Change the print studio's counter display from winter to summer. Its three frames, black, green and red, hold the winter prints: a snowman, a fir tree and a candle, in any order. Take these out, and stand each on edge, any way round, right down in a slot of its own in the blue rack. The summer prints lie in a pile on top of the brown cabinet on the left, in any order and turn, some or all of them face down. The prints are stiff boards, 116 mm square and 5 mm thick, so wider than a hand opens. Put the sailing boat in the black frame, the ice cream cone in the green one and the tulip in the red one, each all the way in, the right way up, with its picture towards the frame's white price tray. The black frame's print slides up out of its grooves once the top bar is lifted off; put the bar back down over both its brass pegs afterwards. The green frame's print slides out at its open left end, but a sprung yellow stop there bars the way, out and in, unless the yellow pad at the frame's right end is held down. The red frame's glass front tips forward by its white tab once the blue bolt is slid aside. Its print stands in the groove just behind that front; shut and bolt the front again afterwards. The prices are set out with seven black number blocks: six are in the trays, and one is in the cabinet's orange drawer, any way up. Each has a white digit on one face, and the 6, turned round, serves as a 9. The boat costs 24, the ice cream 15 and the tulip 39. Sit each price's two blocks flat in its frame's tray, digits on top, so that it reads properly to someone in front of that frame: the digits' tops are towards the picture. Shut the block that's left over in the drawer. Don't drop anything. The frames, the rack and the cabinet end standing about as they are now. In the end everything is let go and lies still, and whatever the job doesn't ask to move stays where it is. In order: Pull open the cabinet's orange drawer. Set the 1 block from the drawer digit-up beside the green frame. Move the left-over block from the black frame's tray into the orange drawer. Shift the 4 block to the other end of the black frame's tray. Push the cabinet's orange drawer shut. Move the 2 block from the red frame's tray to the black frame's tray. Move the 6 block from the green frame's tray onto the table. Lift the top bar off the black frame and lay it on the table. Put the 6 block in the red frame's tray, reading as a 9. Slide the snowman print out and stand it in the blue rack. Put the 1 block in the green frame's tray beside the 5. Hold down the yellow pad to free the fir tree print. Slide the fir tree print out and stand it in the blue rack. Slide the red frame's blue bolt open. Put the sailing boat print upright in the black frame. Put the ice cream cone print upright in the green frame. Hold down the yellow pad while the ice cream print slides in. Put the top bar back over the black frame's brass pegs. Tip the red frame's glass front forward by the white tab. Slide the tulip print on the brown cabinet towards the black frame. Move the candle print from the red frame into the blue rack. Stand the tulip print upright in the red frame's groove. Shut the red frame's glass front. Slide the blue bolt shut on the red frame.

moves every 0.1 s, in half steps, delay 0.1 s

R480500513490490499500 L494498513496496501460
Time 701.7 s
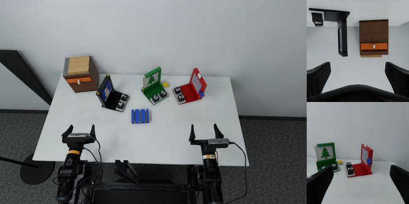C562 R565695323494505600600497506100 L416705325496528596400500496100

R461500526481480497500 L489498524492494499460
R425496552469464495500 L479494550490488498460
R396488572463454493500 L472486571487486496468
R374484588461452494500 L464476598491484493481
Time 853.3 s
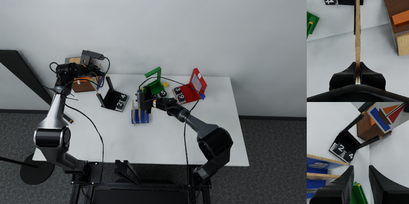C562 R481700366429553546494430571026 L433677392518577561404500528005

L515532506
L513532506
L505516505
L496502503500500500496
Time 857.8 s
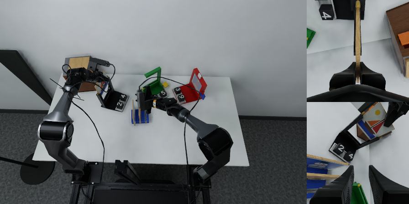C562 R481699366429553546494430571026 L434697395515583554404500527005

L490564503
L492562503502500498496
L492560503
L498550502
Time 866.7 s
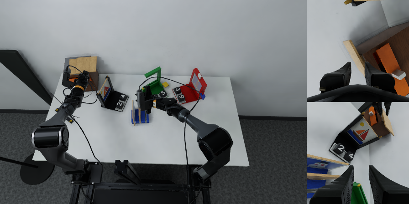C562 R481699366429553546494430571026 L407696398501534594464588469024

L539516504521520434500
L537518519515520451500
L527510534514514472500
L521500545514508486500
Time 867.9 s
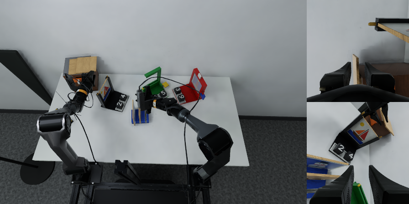C562 R481699366429553546494430571026 L414700403520513597500599486024

L502498502
hold
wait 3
L500500514506498499500
L500502530512496498500
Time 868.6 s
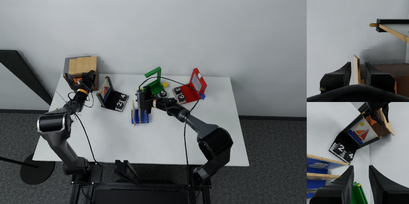C562 R481699366429553546494430571026 L414700404520513597500599487024

L502500538516494498500
L500498540518494495500
L500498526512494496500
L498498512508496499500
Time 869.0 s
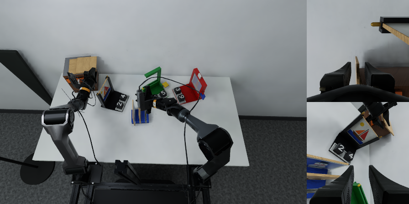C562 R481699366429553546494430571026 L414701410518504598502600496024

L498498502
hold
hold
hold
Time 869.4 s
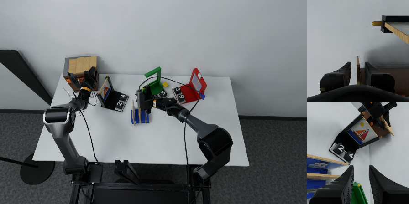C562 R481699366429553546494430571026 L414701410517502599502600497024

hold
hold
L500500500500500500476
L500500500500500500476
L500500500500500500490
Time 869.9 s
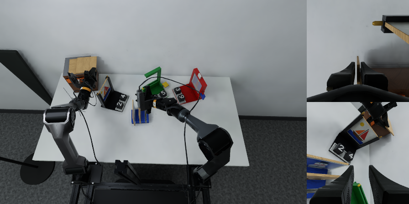C562 R481699366429553546494430571026 L414701410517502599502600497005

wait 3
L500482500
L500462498
L504446485499504520496
L510432472500506540496
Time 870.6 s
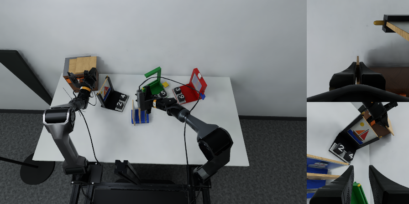C562 R481699366429553546494430571026 L414698410516504599500600496005

L518434457502510568496
L516446447505510588496
L515464439505512598496
L515472437505512600496
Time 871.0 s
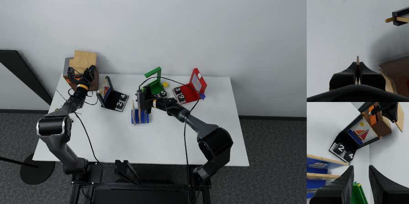C562 R481699366429553546494430571026 L418687403521509597459591501005

L517476435507514600496
L517478435509514600496
L515478435511514599496
L513478435513514599496
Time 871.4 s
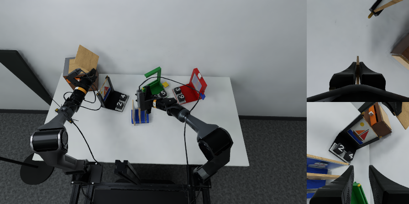C562 R481699366429553546494430571026 L423682393524516596418556511005

L513480435515516599496
L513482435515516599496
L513482435516516597496
L511482436518516596496
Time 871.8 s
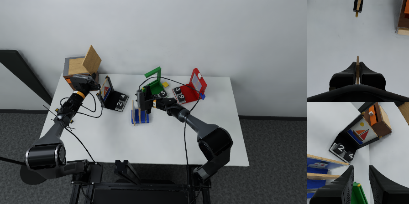C562 R481699366429553546494430571026 L427678384525519595403510523005

L513482435520516596496
L513484437520516596496
L513484437520516594496
L513486437522516594496
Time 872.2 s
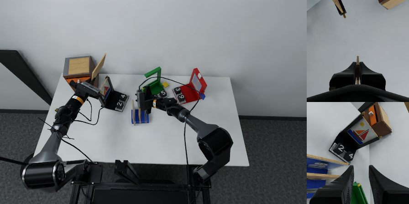C562 R481699366429553546494430571026 L431674373525521595420449532005

L511486438524516593496
L511486440526516593496
L508486444525514587496
L506488447525512583496
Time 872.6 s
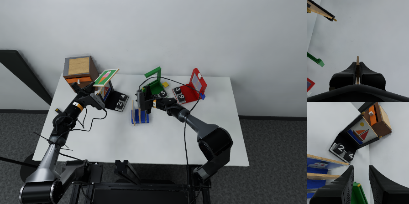C562 R481699366429553546494430571026 L435672364526519595455416530005

L502492457520508564496
L497496468515504548496
L493500483508500525496
L491502491504496512496
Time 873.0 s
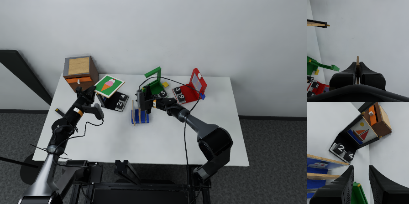C562 R481699366429553546494430571026 L437671357527518595490403521005

L491502495
L490502498
L490500498498494498496
L490500498499494496496
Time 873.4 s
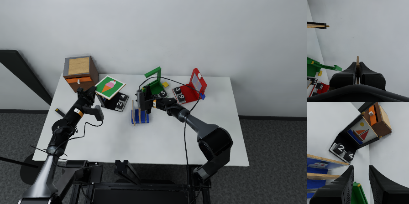C562 R481699366429553546494430571026 L437672357527518595495402520005

L490500499
L494500499
L496500501
hold
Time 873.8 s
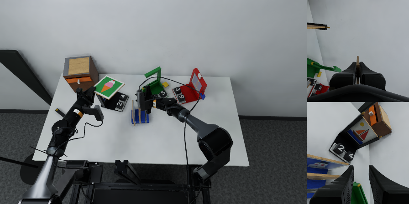C562 R481699366429553546494430571026 L436672356526517595493402520005

hold
hold
R513490478505492503500
R524480458507482505500
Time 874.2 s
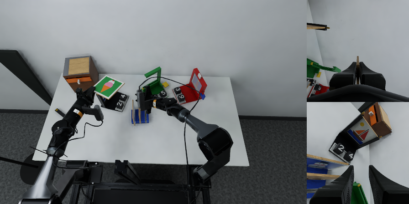C562 R481699365429553546494430571026 L436671356526517595493402520005

R542466419515468508500 L517522491496510501496
R554456391520458511500 L534544485494518501496
R556448374526454514500 L564580470490532498496
R552446371529454518500 L589600460487544492496
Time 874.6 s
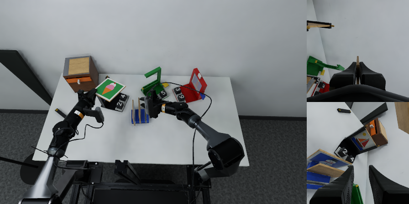C562 R490691351418544538485421560026 L439678354531520593495403523005

R532456388527460518500 L600604455483548480496
R514468405525466517500 L602598452481548470496
R484488444516478512500 L581570460483536468496
R460500478507488509500 L562544469485526470496
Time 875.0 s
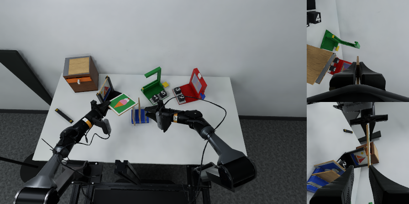C562 R494684335409532527482412544026 L453695346555524580490407535005

R451508499501496506500 L538518482491516479496
R451518509 L523506493496510488496
R468516513 L514502496499506494496
R483510511 L510500497
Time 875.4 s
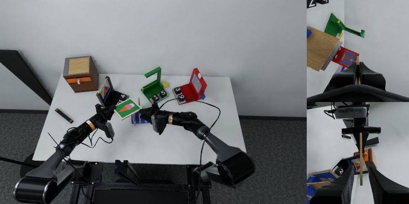C562 R487684334408529525483411542026 L457696344561522576485409539005

R493508507 L510502497
R497506505 L510502497
R497508505 L508502497
R497508505 L504500497
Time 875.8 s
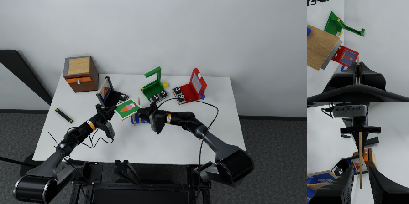C562 R486685335408529525483411542026 L457696344562522576484409539005

R498506502
hold
hold
hold
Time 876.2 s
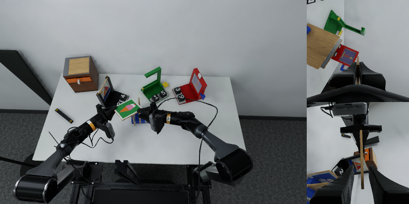C562 R486686336408529525483411543026 L458696343562521575484409539005

R482502503
R467506507
R457506510
R458506514502500500500
R473504510
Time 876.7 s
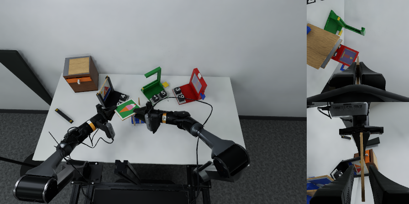C562 R480687336407529524483411543026 L458696343562521575484409539005

R489502506
hold
hold
hold
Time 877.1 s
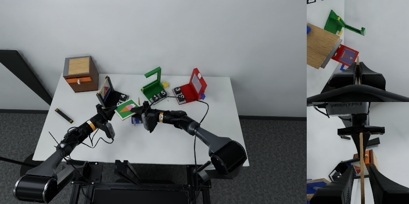C562 R478687337408529524483411543026 L458696343562522575484409539005

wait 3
R500498500500500500474
R500498500500500500474
R500498500500500500489
hold
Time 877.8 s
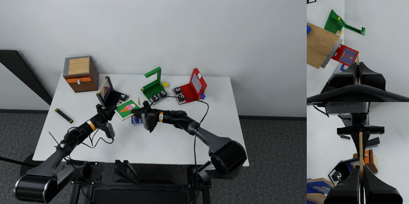C562 R478687337408529524483411542005 L458696343562522575484410540005

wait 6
L500500502500500500522
L500500502500500500522
L500500500500500500514
hold
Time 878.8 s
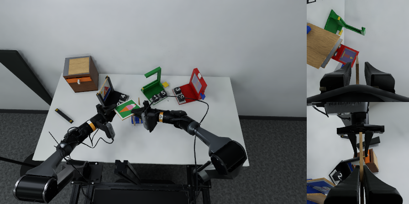C562 R478687338408530525483412544005 L458696343563522575484409539025

hold
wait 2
L490496489
L479494479
L471496468
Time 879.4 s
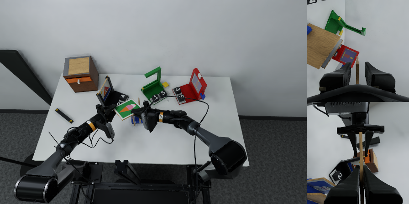C562 R478687338408530525483411543005 L456697343562523575484410540025

L472492460
L478492463
L485494470
R506496501488510504496 L493496481
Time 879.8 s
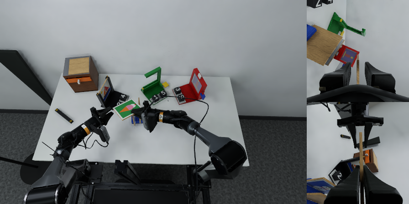C562 R478687338408530525483411543005 L452695338562522575484410540025

R512492502477518509496 L498498488
R521488505456536519496 L499498494
R530486510441548525496 L499498496
R535484515432556530496 L518484485503502491505
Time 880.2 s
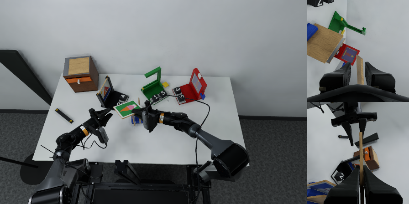C562 R479685337409528531493417555005 L451695337563522574484410541025

R537484517428556533496 L535472477504506485505
R537486517424554536496 L561450463503516469500
R537488515422554536496 L576432456502522457500
R536490513422552536496 L581428462499524456500
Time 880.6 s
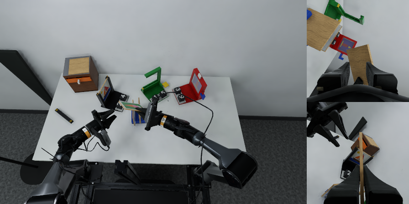C562 R485682340416527547527445579005 L459690332570514569479411540030

R536490513420550534496 L577434474498522460500
R536486513422548534496 L563454503498510474500
R534480511422548536496 L552470527500502488500
R534482509425548538496 L540486539
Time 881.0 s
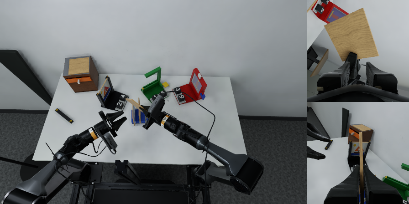C562 R491681342427536558560494580005 L473680327581498559466417544030

R533482507427550539496 L534494537
R531484505428550543496 L522496525
R529484508432548547496 L511496517
R529486506434546546496 L503496510
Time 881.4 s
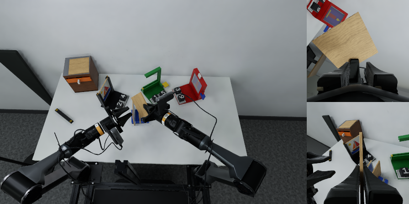C562 R496679342434544561575537554005 L477680331580498560465417544030

R527486504433544550496 L501496508
R527486504431544553496 L503496506
R527486504433542554496 L501496506
R525486502433540554496 L501498506
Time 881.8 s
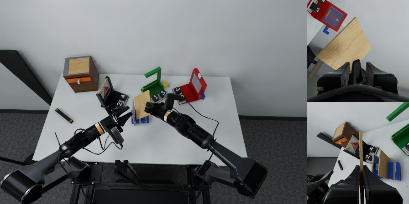C562 R499678342436548560570569520005 L477679332580498560465417544030

R525484502433540554496
R520486501437536552496
R520486499441534549496
R516488498453526537496
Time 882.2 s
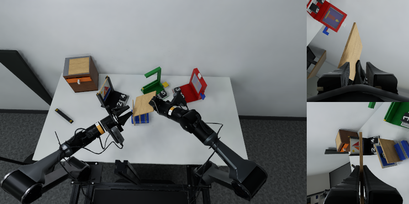C562 R502677342435551557547585477005 L477679332580499561465417544030

R512490496464518530496
R506486499481512519496
R500482502492508513496 L500504498
R499480504498504510496 L500506498
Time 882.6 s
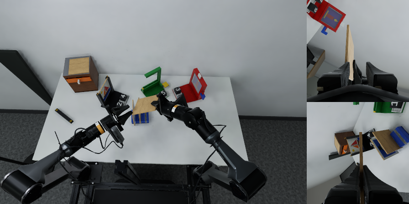C562 R504678341434554553535584458005 L477678333579498561464417543030

R499478504499504508496 L500506498
R499478504501504508496 L500506498
R499478504501504508496 L500504498
R499480506501504508496 L500506498
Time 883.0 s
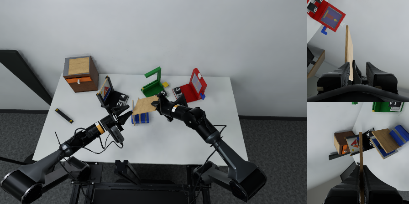C562 R504678340434554552534583456005 L477678333579497561464417543030

R499482506501504508496 L500506498
R499484506503504508496 L500506498
R499484506503504506496 L500506498
R499486506503504506496 L500508498
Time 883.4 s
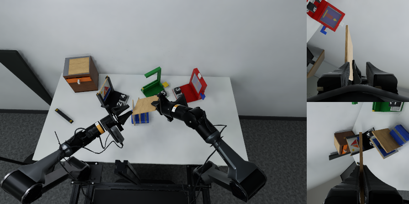C562 R504677340434554552534583456005 L477678333579497561464417543030

R499486504503502506496 L500508498
R499486504503502506496 L515508508
R499488504 L529510516498500500500
R499490504 L540512522
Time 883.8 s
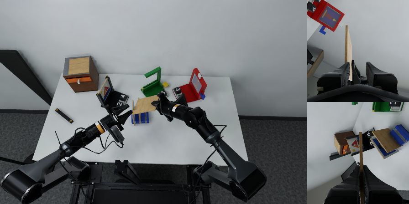C562 R505677341434554553532583455005 L478677334578496562462418543030

R494490499 L546512521498500500500
R491492495 L536512509
R489494494 L528510498500506502500
R489494492 L523508491501508504500
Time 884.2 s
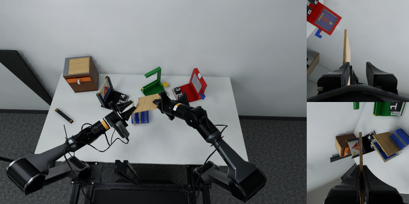C562 R506677342435553554533584457005 L481678339576495565459419542030

R489494492 L523508489501508504500
R487494492 L521510489501508506500
R487494492 L520510487501508506500
R487494492 L521510489499510504500
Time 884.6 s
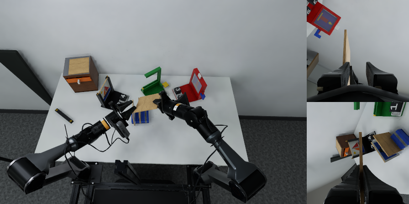C562 R506677343435553555533584457005 L481678339576495565459419542030

R486494490 L521510489499510504500
R487494492 L521510489499508504470
R486494490 L520510487499508504470
R488500490 L519508489501508504486
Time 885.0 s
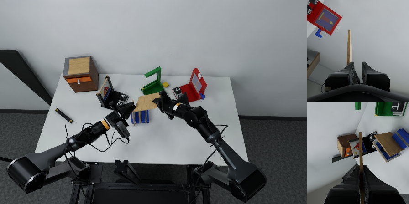C562 R505675343435552556531585457005 L482678338577496564460419543007

R490508489 L513504492501506504500
R490508489 L513504492501506504500
R490508489 L513504492501506504500
R490508489 L513504492501506504500
R490508489 L511504492500506502500
R490508489 L511504492
R490508489 L511504492
R490508489 L511504492
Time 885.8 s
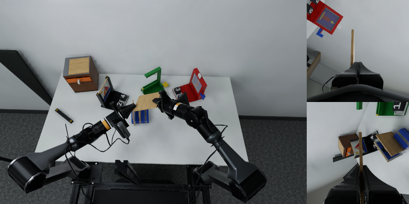C562 R505675343435551556530585457005 L482678338577496564460419543000

R490508489 L511504492
R490508489 L513504492
R490508489 L511504492
R490508489 L500504484
R490508489 L486506474
R490508489 L473510466
R495508491 L464516461
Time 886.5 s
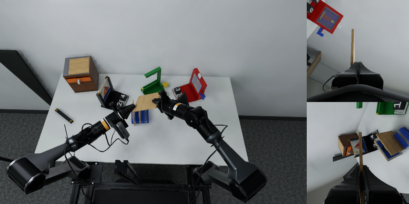C562 R503675342433551554530585457005 L480678336578496563461419543000

R502508498 L462518463497502505530
R507508503 L467516467497502505530
R509504509 L478516475497502505520
R510498513 L491520479497502505500
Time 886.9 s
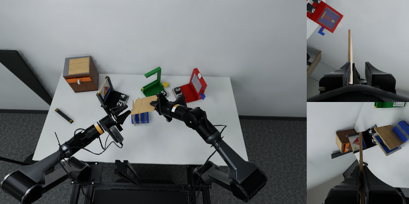C562 R502674341432550553528585456005 L475680332579498562463418544028

R508522497500496488496 L493492495
R504538487495492482496 L492474501505496491500
R504536485494492485496 L492472503505496491500
R502532488494492487496 L492472503505496491500
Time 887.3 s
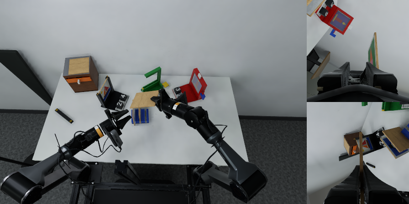C562 R503671343432547556524587457005 L475684330580503560468418547029

R501524492497496490496 L494476503505498493500
R499514496 L494482503503498493500
R500508500 L498486502
R498504500 L500490500
